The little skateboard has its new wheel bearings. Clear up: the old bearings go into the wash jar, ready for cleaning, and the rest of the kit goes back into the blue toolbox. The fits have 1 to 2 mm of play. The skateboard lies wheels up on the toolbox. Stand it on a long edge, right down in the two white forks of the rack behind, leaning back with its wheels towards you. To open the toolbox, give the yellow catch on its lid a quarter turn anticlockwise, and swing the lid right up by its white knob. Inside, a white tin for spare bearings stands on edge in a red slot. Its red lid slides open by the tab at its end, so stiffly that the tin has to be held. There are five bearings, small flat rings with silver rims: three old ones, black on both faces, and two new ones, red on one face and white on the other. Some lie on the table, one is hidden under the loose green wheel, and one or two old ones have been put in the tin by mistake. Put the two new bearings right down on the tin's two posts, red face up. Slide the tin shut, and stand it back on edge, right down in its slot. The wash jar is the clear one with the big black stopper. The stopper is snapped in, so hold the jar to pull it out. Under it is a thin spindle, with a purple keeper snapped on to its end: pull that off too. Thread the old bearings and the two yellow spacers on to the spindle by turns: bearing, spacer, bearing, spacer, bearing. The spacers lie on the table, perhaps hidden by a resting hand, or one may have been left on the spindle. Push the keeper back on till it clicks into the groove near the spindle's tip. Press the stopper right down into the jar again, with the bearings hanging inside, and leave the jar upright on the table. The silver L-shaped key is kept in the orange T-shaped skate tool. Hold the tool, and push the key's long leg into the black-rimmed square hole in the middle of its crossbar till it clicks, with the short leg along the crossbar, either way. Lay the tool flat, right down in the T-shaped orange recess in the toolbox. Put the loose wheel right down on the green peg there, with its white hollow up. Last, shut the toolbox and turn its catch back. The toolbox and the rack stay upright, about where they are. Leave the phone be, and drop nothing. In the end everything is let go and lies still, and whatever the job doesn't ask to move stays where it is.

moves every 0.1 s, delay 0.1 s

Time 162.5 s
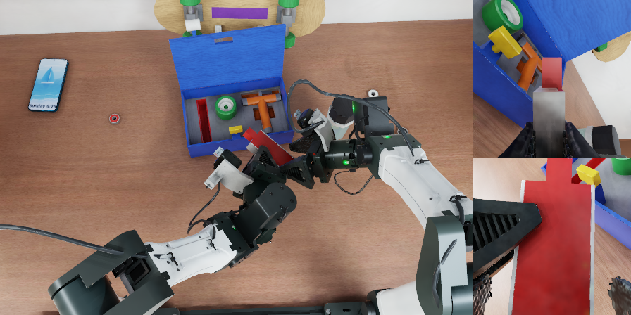C569 R523694324416552515542545579079 L511691329508533594549416525018

R500514493495501498500
R502512494496502498500
R502511494497501498500
R502511494497501498500
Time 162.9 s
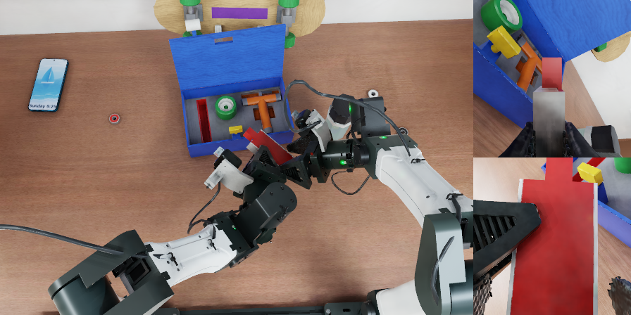C569 R522695324416552515542546578079 L511690329508532594549416525018

R503511494497501498500
R502509495
R501506497
R501503499
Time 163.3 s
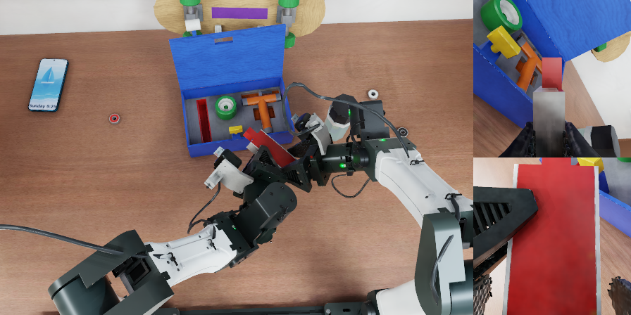C569 R523698323417553514543547577079 L511690329508532594549416525018

hold
hold
hold
R500500500500500500460
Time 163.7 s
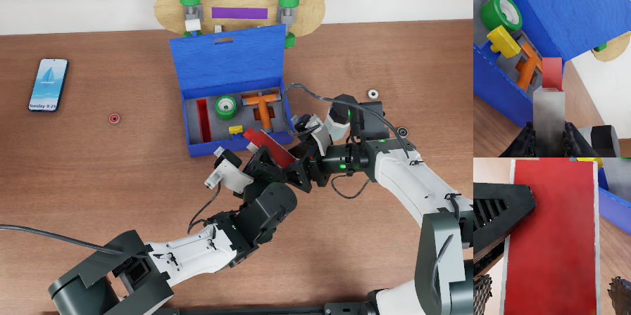C569 R523698323417554514544547577079 L511690329508533594549416525018

R500500500500500500460
R500500500500500500460
R500500500500500500460
R500500500500500500460
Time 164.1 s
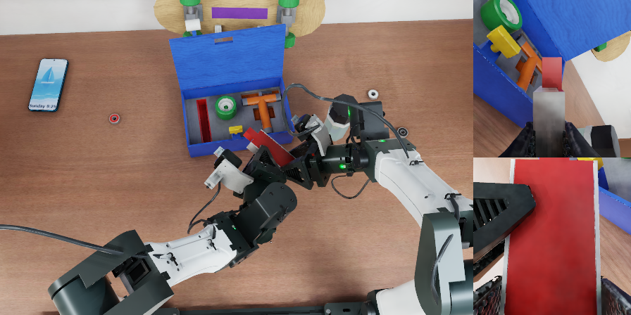C569 R523698323417554514544547577057 L511690329508533594549416525018

R500500500500500500460
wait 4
L500500500500500500520
L500500500500500500520
L500500500500500500516
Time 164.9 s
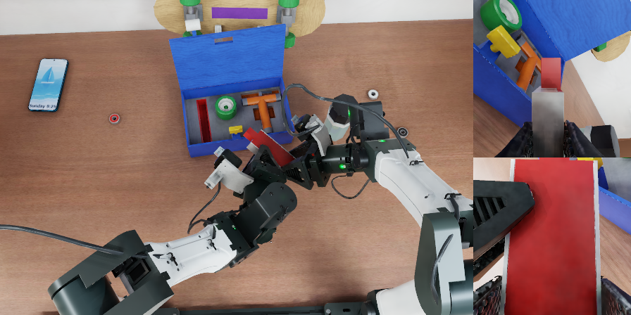C569 R523699323417555514544547576057 L511690329508532594548416525036

R499497500 L499503500
R499496500 L499504500
R499496500 L499504499
R499496500 L498500486
R499496500 L497495473
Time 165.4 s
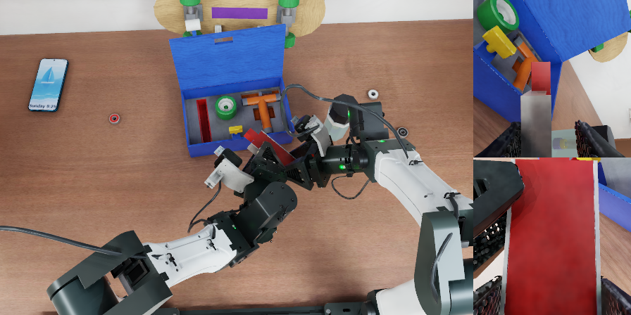C569 R523699323418555514544547576057 L512689329509532594548416524037

R499496500 L492485470502505504500
R499497500 L486478475505509507500
R500498501 L484486485506514512500
R500498501 L488501491506518517500
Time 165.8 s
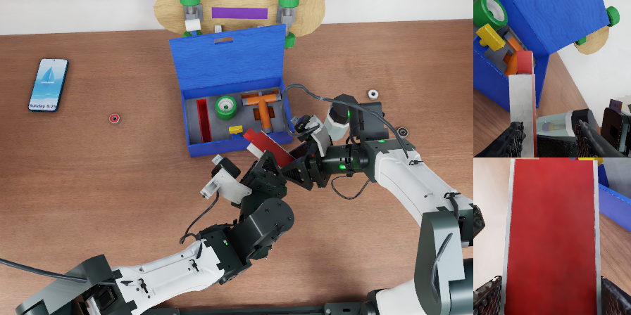C569 R523699322417554514544548576057 L510679320517526595548413515037

R500498501 L490517495505521522500
R500498501 L490523497504522524500
R500498501 L491522496505523524505
R500498501 L494520495506524523505
